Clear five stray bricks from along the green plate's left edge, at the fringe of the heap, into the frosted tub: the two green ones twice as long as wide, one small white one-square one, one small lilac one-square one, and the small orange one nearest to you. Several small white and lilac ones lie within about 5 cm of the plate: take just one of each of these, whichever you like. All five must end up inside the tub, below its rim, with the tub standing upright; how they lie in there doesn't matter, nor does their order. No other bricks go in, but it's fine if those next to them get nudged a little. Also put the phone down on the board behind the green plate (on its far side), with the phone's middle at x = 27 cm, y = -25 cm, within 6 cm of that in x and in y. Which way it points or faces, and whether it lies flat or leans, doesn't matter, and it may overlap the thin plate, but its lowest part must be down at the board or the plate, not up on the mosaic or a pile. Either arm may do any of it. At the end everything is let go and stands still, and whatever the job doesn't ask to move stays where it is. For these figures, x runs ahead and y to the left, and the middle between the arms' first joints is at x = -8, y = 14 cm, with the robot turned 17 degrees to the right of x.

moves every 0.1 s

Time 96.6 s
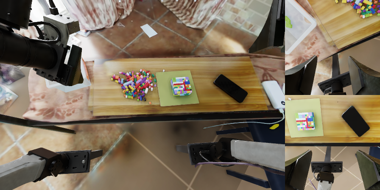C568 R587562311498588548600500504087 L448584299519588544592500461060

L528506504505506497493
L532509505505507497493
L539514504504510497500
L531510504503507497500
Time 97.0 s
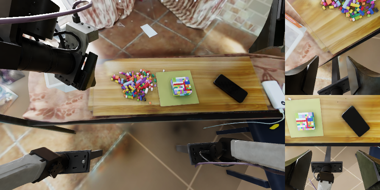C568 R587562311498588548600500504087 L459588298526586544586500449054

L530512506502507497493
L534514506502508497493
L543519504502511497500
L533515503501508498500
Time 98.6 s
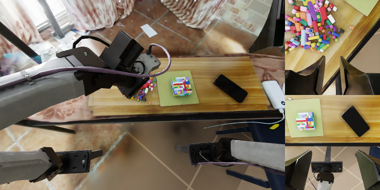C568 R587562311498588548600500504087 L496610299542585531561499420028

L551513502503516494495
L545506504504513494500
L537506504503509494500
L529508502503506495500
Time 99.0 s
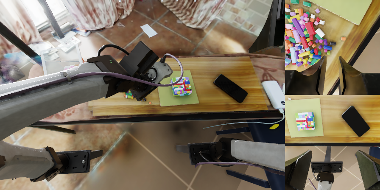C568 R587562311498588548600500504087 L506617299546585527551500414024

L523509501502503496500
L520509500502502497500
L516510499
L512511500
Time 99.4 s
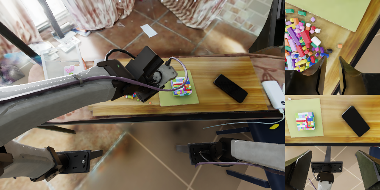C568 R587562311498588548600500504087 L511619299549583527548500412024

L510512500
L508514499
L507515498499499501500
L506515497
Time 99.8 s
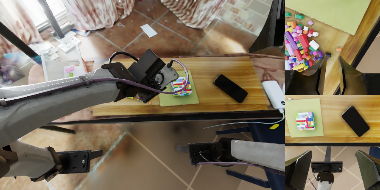C568 R587562311498588548600500504087 L513622299549583527547500412024

L505512498
L504508499
L503506499
L503506499
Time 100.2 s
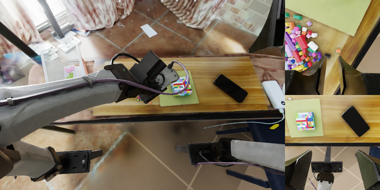C568 R587562311498588548600500504087 L514623299549583527547500412024

L503507498
L502507498
L503507498
L502507499
L502507499
L502507498
L502507499
L502507498
L502507498
L503510497
L504514496
L505517495499498502500
L505518495499498502500
L505516496
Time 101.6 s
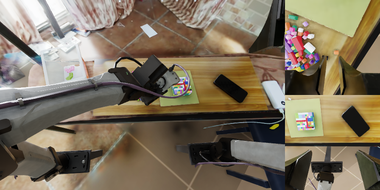C568 R587562311498588548600500504087 L514625298548583527547501412024

L504515497
L504514497499498501500
L504515497
L504512497
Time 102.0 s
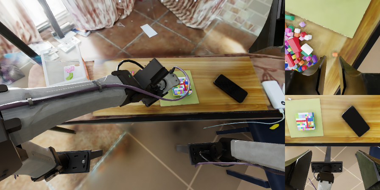C568 R587562311498588548600500504087 L515628297547584527547501412024

L502510498
L502507499
L502507499
L501507498
L501507498
L501507498
L501507498
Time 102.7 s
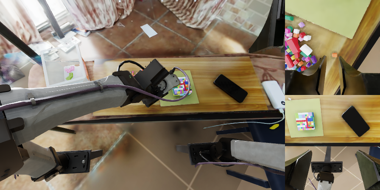C568 R587562311498588548600500504087 L515628297547584527547501412024

L501507498
L501507499
L501505499
L500502500
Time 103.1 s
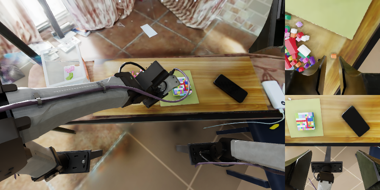C568 R587562311498588548600500504087 L516630297547584526549501413024

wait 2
L500506499499499501500
L499510498498500502500
L498513497498500503500
L498511497498500503500
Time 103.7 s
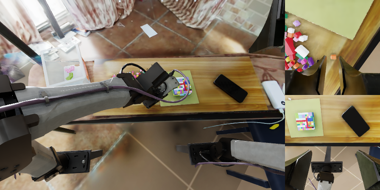C568 R587562311498588548600500504087 L515632296545585526549500413024

L499509497
L498508497498500502500
L498510497
L497510498498500503500
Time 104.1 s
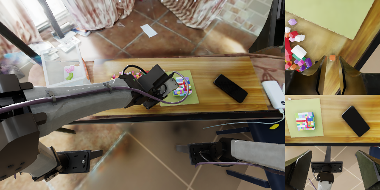C568 R587562311498588548600500504087 L515635296544587524549500413024

L498508498
L499504499
hold
hold
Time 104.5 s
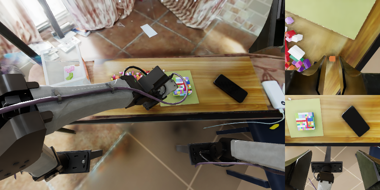C568 R587562311498588548600500504087 L515637295542587524549500413024

hold
L500499499500500500477
L500500499500500500477
L500499500500500500489
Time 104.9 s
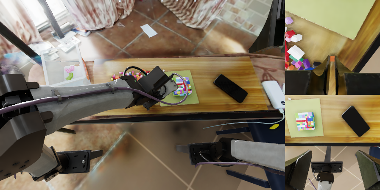C568 R587562311498588548600500504087 L515637295542587524549500413008

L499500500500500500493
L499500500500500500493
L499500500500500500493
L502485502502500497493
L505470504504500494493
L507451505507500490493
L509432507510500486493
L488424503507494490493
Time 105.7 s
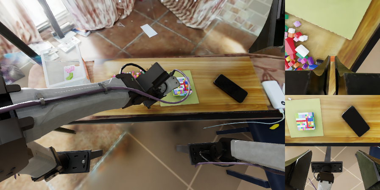C568 R587562311498588548600500504087 L516628296548583528549501413008

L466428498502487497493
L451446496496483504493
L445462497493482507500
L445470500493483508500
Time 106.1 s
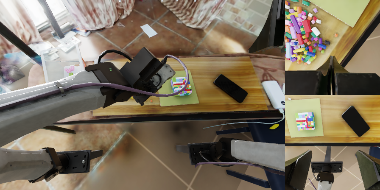C568 R587562311498588548600500504087 L506614295543584533560500420000

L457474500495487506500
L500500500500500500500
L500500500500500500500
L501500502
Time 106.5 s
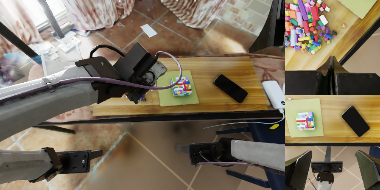C568 R587562311498588548600500504087 L501614296538587532565500424000

L497499501
L497498501
L497498501
L502498503500503499500
L507498505501507498500
L514499508502514497500
L522498511503520495500
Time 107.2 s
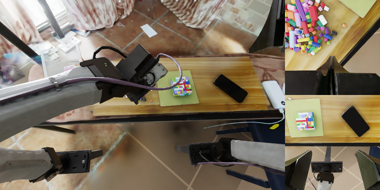C568 R587562311498588548600500504087 L501615296537587531563501422000

L527494513504524492520
L529490515504526490520
L532492516505523490516
L535495515504519492500
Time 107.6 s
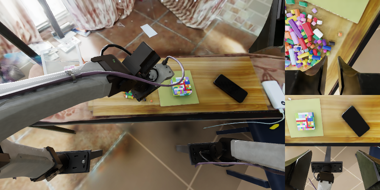C568 R587562311498588548600500504087 L507618299546586523546500411020

L529495511504514493500
L523499506503510495500
L517501503503507495500
L517503501502505496500
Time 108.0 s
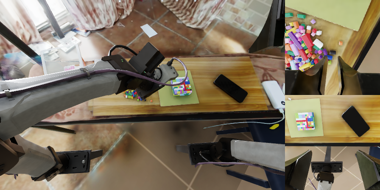C568 R587562311498588548600500504087 L511621301548585522541500409020

L516505499502505496500
L513506498501504497500
L511506499501503498500
L508507499
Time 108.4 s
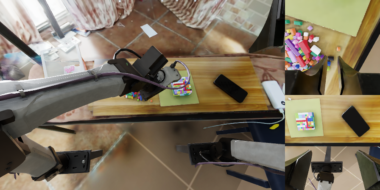C568 R587562311498588548600500504087 L515624301549584522539501408020

L507509498
L506508499
L505507499
L503505499
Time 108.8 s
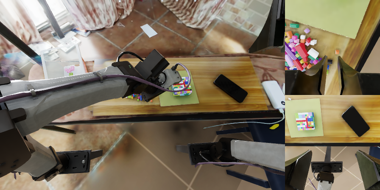C568 R587562311498588548600500504087 L516626300549584521538501408020

L502503499
L502501500
hold
hold
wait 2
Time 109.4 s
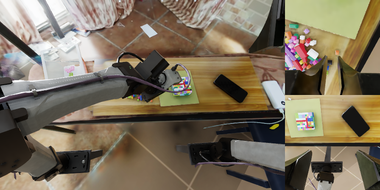C568 R587562311498588548600500504087 L516626300550584521538501408020

hold
L502505498500501500500
L503512496500500501500
L503515494
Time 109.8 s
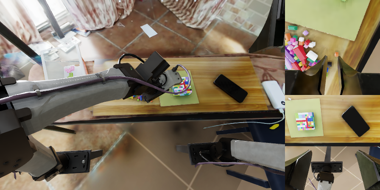C568 R587562311498588548600500504087 L517627300550584521538501407020

L502512495
L500506499
L500500502
L499499503
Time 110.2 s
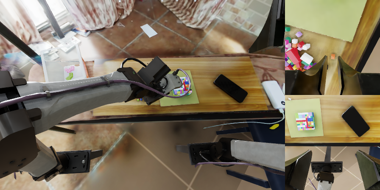C568 R587562311498588548600500504087 L518630298550584520536501407020

L498500502
L498500502
L498500501
L498500501
L498500501
L498500501
L498500501
L498500501
L498500501
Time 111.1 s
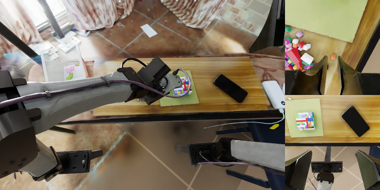C568 R587562311498588548600500504087 L518630299550584521537501407020

L498500501
L498505499499500502500
L498509499498500503500
L497512498498500503500
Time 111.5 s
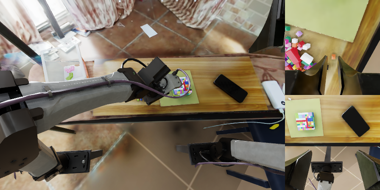C568 R587562311498588548600500504087 L517632299549585520537501407020

L498511498498500503500
L498509498498500502500
L498509497498501502500
L498510497498501503500
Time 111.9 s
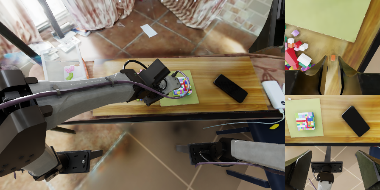C568 R587562311498588548600500504087 L517634298547586519538500407020

L497511497498501503500
L498508498
L499504498
L499502498
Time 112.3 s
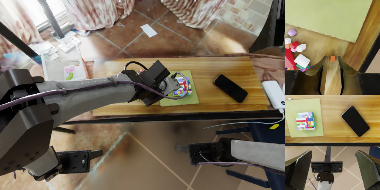C568 R587562311498588548600500504087 L516636298546587518538500407020

L499501498
L499501498
L499501498
L499501498
L499501498
L499501498
L499501499
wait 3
L499501499500500501480
L499501499500500501480
L499501499500500501492
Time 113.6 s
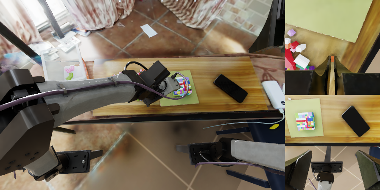C568 R587562311498588548600500504087 L516637298546587518538500407006

L499501499500501501495
L499501499499500501495
L499500499499500500495
L502486501502500497495
L504471503504500495495
L506452505507500491495
L508433506510500487495
L490424503507494490495
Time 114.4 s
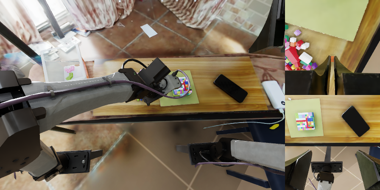C568 R587562311498588548600500504087 L517629298549584521538501407006

L471426499503487496495
L457443497498483501495
L451458497495481504495
L450467500494480505495
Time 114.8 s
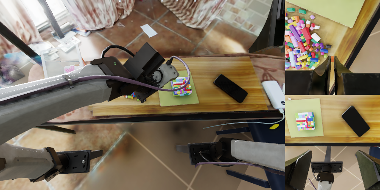C568 R587562311498588548600500504087 L510615297548584526546502411006

L450470503495480503495
L451468504498479501495
L454468506500480499495
L452473507501480498495
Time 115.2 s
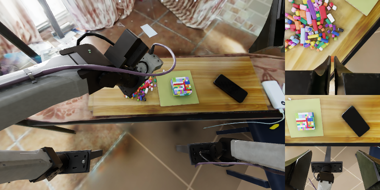C568 R587562311498588548600500504087 L495608299538587532564500423006

L450480507501481498495
L449485508500480498495
L450485511501481498495
L452485512502481497495
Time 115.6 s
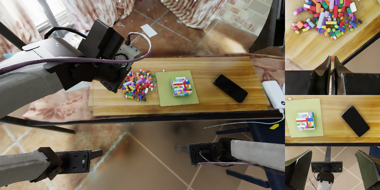C568 R587562311498588548600500504087 L480606303532587538577500436006

L452486512502482497495
L464487507502486498495
L465487508503487498495
L463487508503486498495
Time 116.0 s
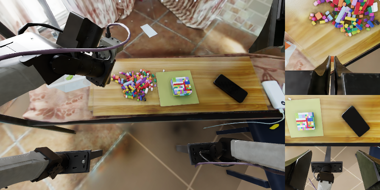C568 R587562311498588548600500504087 L469605307526587543585500448006

L456487510503484497495
L464487508503486497495
L466487507503487497495
L465488507502486497495
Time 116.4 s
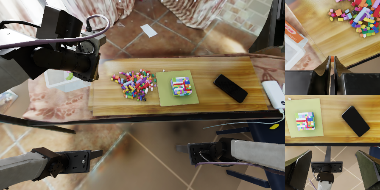C568 R587562311498588548600500504087 L457604311520586547592500460006

L458487509503484497495
L465487506503487497495
L467486506503488497495
L466486507503487497495
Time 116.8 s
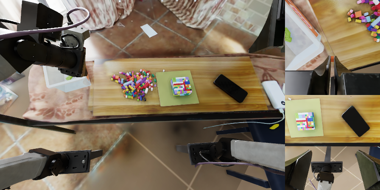C568 R587562311498588548600500504087 L445603314513586549597500474006

L460486509503485497495
L468485508504488498495
L470485510504488497495
L468484513504487497495
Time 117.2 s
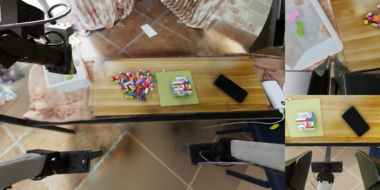C568 R587562311498588548600500504087 L435603316507586550599500486006

L462483517505484497495
L470484515505487497495
L473491516504487497495
L471495519504485498495
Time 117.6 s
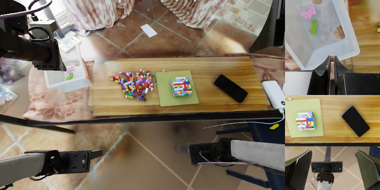C568 R587562311498588548600500504087 L424603319501586551600499501006

L473495520504486498495
L476504524503489498495
L482511528502494499495
L484516530501496499495
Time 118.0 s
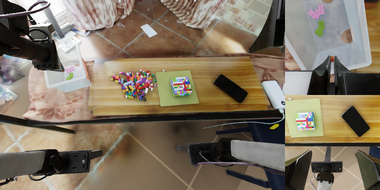C568 R587562311498588548600500504087 L418609322498589546600498509006

L488521529500497499495
L492522528501498499495
L495522529502499500495
L496513526504499500495
